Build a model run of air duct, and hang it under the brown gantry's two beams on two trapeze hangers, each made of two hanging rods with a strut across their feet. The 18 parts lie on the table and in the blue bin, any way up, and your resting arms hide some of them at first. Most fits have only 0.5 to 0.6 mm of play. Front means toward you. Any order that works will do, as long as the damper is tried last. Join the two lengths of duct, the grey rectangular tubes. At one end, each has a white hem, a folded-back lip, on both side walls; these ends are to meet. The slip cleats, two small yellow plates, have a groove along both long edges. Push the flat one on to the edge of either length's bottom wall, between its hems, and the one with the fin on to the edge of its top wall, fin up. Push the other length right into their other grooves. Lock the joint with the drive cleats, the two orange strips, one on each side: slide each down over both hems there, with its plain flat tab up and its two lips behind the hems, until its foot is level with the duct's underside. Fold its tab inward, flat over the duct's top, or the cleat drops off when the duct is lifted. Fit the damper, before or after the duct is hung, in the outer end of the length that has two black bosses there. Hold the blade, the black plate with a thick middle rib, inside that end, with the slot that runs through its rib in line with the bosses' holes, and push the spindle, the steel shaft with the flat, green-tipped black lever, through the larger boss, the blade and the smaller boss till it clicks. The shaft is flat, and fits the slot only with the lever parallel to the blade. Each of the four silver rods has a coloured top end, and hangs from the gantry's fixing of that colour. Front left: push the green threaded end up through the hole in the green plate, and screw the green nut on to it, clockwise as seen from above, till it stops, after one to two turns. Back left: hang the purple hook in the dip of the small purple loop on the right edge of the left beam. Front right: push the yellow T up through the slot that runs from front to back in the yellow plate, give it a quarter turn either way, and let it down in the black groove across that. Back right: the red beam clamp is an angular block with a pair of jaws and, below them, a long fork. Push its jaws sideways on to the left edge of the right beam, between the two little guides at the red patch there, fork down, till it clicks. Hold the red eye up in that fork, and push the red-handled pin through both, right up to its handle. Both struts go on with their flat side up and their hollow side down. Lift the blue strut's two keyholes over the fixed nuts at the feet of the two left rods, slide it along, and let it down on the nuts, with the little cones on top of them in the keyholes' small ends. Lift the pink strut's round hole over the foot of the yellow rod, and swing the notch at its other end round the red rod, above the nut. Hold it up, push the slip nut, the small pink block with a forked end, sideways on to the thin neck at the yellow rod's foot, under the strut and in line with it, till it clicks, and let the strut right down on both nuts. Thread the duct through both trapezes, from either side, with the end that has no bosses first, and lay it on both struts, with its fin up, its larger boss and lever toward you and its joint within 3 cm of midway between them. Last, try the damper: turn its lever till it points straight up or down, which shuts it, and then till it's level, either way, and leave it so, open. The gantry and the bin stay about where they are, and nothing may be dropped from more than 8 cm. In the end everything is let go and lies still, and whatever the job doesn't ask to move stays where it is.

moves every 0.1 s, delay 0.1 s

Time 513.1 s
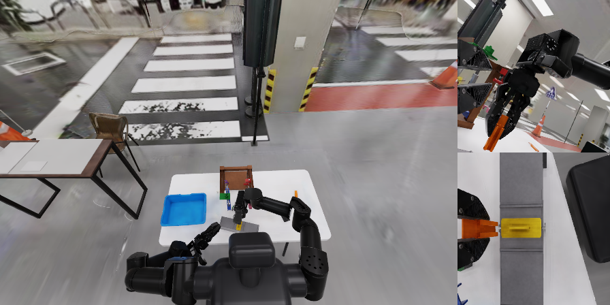C549 R512821375499600498403499525022e585737336 L478794352573477565545587480017e393741280

hold
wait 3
R500501500
R500502500
R500504500
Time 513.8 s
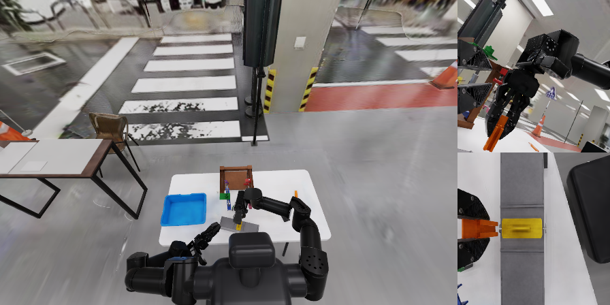C549 R513822375499600499403500525022e585737336 L478794352573477565545587480017e393741280

R501505500
R501506499
R500506499
R500505498
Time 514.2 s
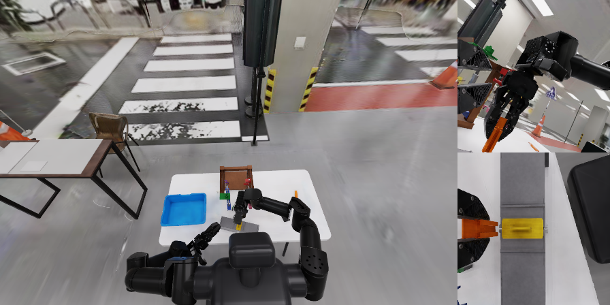C549 R513823376499600499403499525022e585737336 L478794352573477565545587480017e393741280

R500504498
R500503499
hold
hold
